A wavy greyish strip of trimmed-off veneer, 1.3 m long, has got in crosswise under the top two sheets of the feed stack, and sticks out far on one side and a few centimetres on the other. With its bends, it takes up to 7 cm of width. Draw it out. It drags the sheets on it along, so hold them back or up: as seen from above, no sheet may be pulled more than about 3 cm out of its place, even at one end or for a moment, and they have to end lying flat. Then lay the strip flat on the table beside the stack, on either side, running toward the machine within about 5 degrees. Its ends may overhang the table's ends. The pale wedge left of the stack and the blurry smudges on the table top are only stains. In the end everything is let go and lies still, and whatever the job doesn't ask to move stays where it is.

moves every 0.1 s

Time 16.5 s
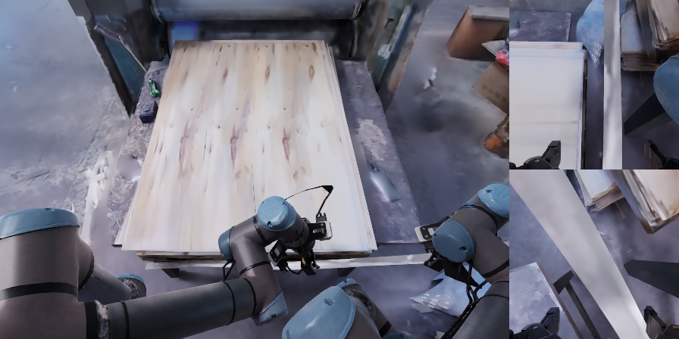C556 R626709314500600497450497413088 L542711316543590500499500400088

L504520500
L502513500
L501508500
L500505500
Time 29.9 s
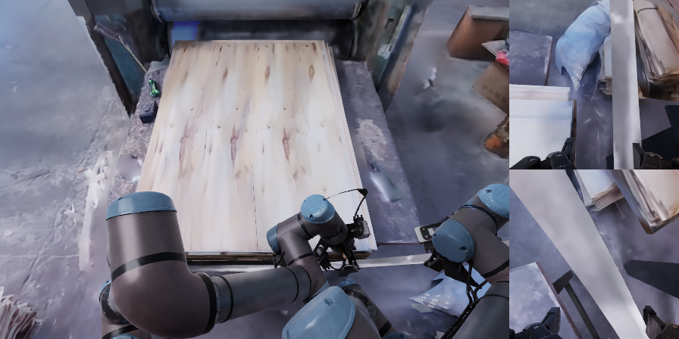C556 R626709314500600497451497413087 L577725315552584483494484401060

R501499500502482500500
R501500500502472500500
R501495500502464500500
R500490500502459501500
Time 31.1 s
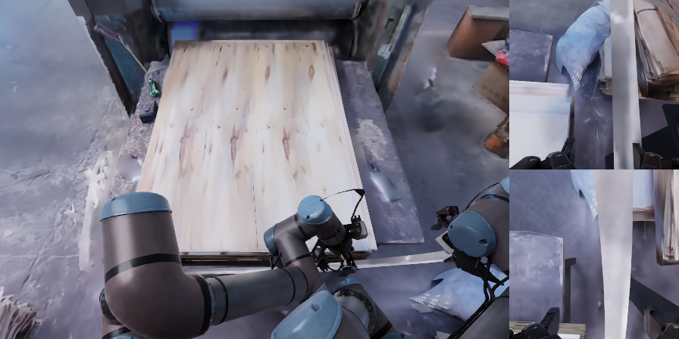C556 R626693314500600500499500400088 L574724314552584484495484401060

R500488500 L467478502500494502490
R500493500 L465475502500496504490
R500496499500500502500 L463473502500497508490
R500498499500500504500 L463471502500498511490
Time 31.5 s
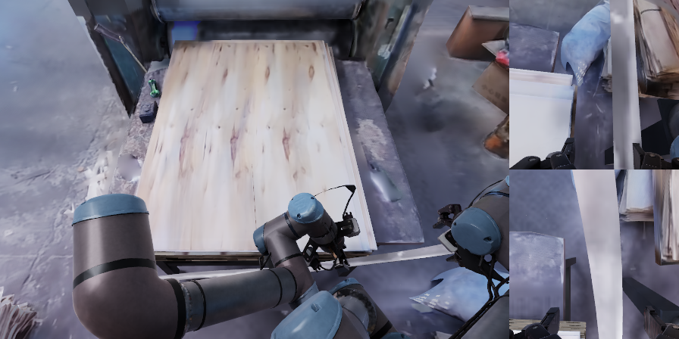C556 R626691314499600500499500400088 L566718315550585486500484401060

R500499500500500506500 L467471502499499514490
R500500500500501508500 L472470502499499516490
R498500501500501510500 L481472502499500517490
R497500503500501511500 L487475502499500518490
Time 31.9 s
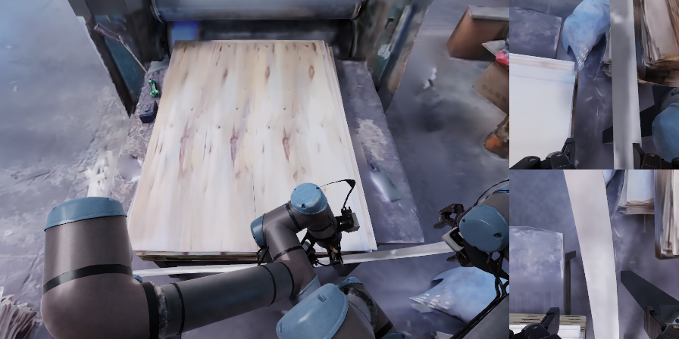C556 R626690314493600500498500400088 L559711315539591485502483402060

R491500510500501512500 L492481502499500517490
R485501516500501512500 L495487501500500516490
R476501526500501512500 L497492508501500512490
R469501535500501511500 L498497514501500509490
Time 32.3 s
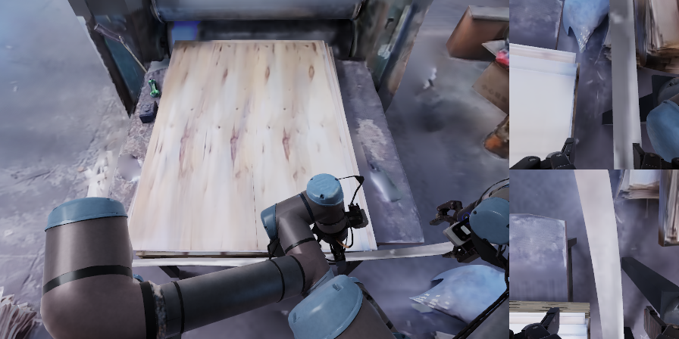C556 R623690317483599500498500400088 L558707315527595485504483402060

R463501541500501510500 L499499528504501506490
R460502545500501509500 L500500540507502503490
R458505547500501507500 L500501550510503502490
R457508548500501505500 L501501556512503501490
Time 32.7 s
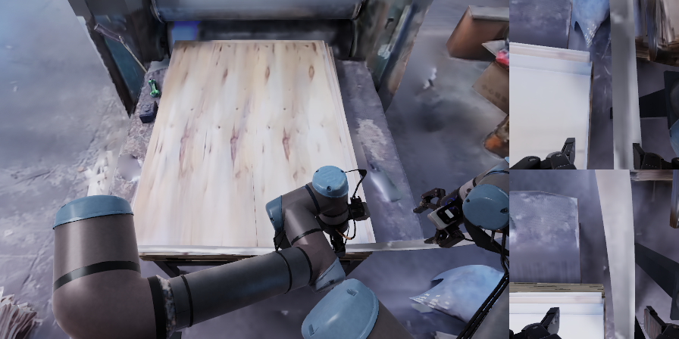C556 R613691328476597500497499400088 L558707323524597489503488401060

R459512547 L501502559513504501490
R460514546 L500502561514504501490
R467515538 L500502554513504501490
R473516531 L500501547512503500490
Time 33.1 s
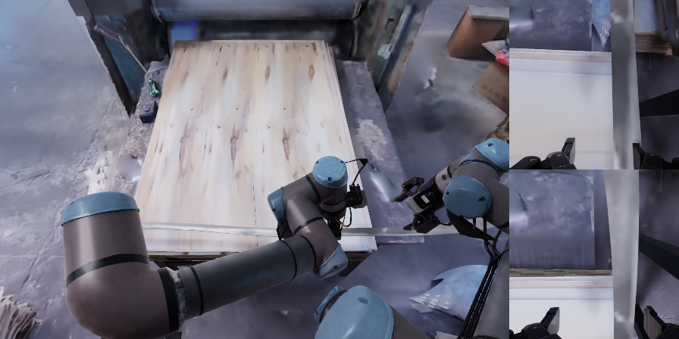C556 R604694338474597500496499400088 L558707337523597499500499400060

R482514521 L500501533508502500490
R488513513 L500501522505501500490
R493511506 L500501513503501500490
R496508503 L500501507
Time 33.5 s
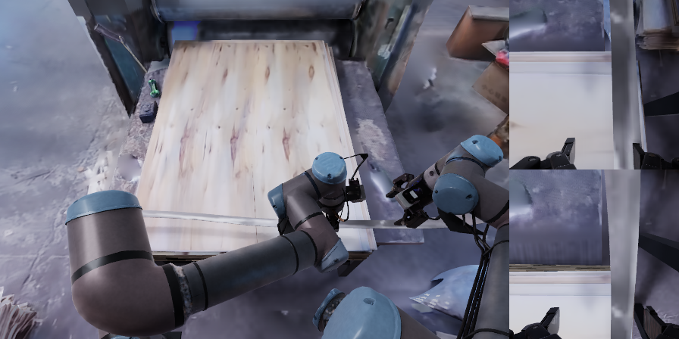C556 R601696342474597501496500400088 L558707343523597503498504400060

R498506501 L500501504
R499504500 L500501503
R499503500 L500501502
R499502500
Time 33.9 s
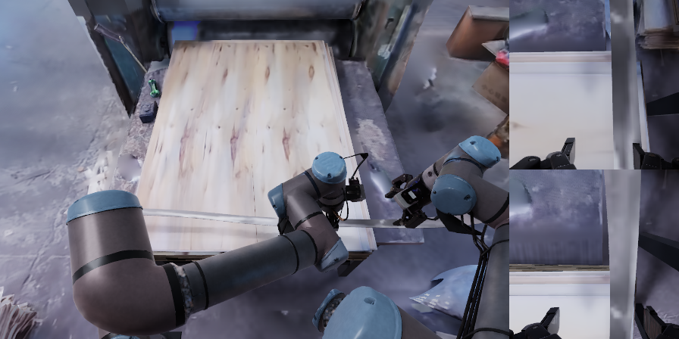C556 R600697342474597500496499400088 L558707344523597504498505400060

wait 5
R498502500
R496504499
R487512499
R479518499
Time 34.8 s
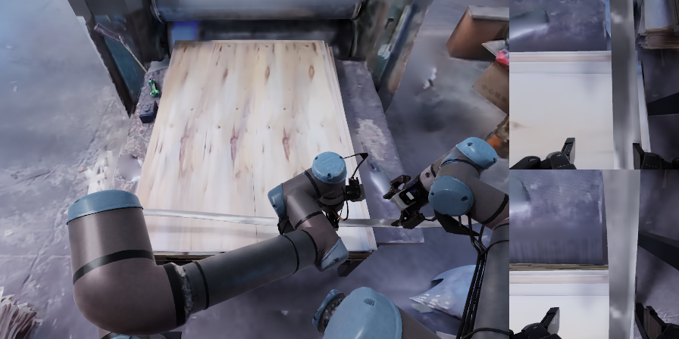C556 R599699342474596500496499400088 L558707344523597504498505400060

R470523499
R465526499
R462523499
R462519500
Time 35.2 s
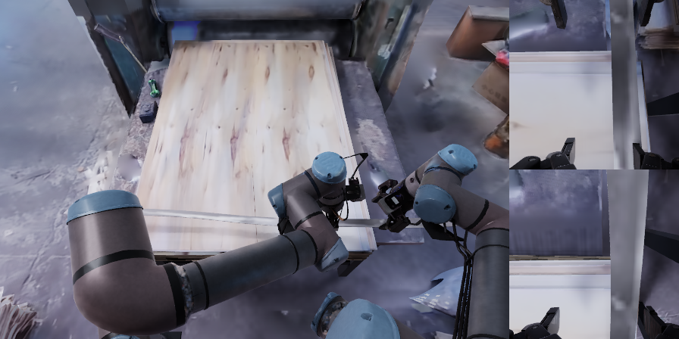C556 R591704342474596500496499400088 L558707344523597504498505400060

R469512500
R476507500
R484503500
R491501500
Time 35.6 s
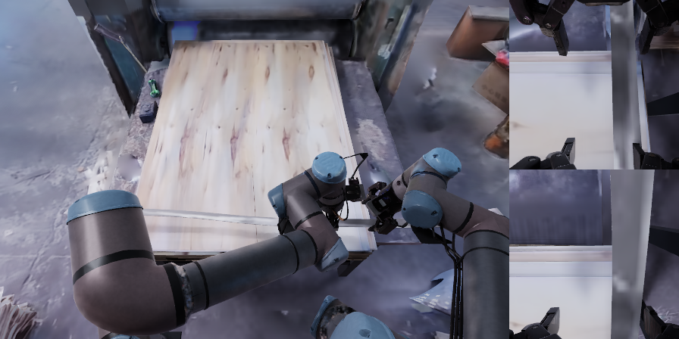C556 R585707342474596500496499400088 L558707344523597504498505400060

R494500500500500500460
R496500500500500500460
R498500500500500500460
hold
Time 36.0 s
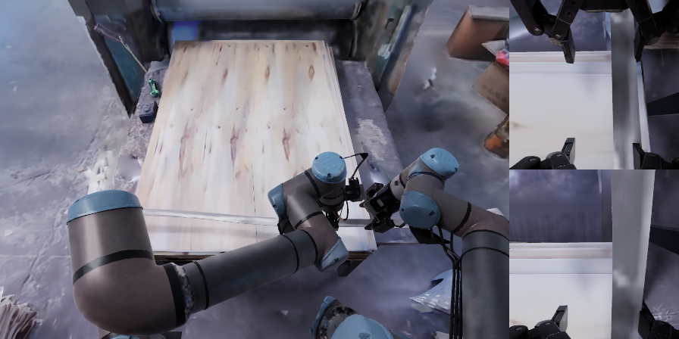C556 R584707342474596500496499400069 L558707344523597504498505400060

R499500500500500500460
R499500500500500500460
R499500500500500500460
R500500500500500500460
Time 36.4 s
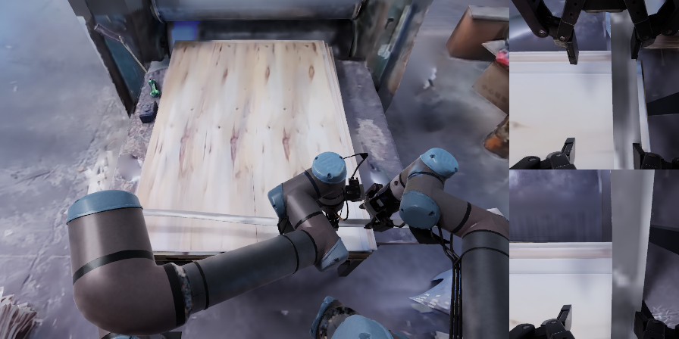C556 R584707342474596500496499400065 L558707344522597504498505400060

hold
hold
L501500500500500500528
L502500500500500500528
L502500500500500500528
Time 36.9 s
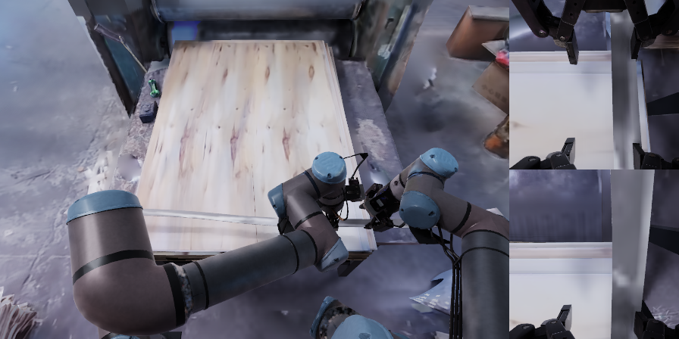C556 R584707342474596500496499400065 L558707344522597504498505400061

L502500500500500500528
L501498500500500500526
L500496500500499500509
L495484500
